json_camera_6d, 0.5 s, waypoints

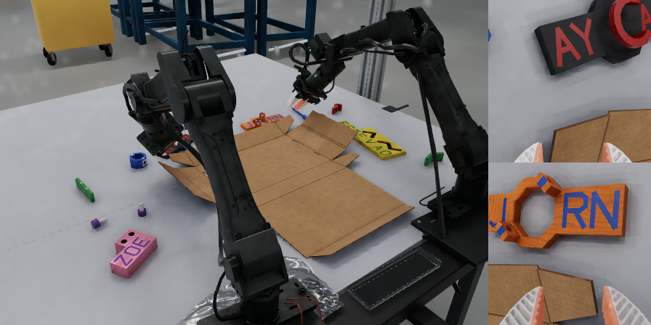R 153 -176 1373, -61 60 52, 72 13 68, 33. L -197 -41 1157, 7 35 93, 71 -67 20, 33. Camera 625, 0 -86 -51
{"right": {"position": [0.153, -0.176, 1.373], "rotation": [-0.339, -0.792, 0.508, 0.718, 0.131, 0.684], "gripper": 0.033}, "left": {"position": [-0.197, -0.041, 1.157], "rotation": [-0.696, -0.654, 0.297, 0.715, -0.669, 0.203], "gripper": 0.033}}

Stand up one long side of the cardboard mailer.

{"right": {"position": [0.147, -0.138, 1.388], "rotation": [-0.349, -0.775, 0.526, 0.724, 0.134, 0.677], "gripper": 0.032}, "left": {"position": [-0.189, -0.013, 1.180], "rotation": [-0.694, -0.650, 0.309, 0.716, -0.666, 0.207], "gripper": 0.032}}
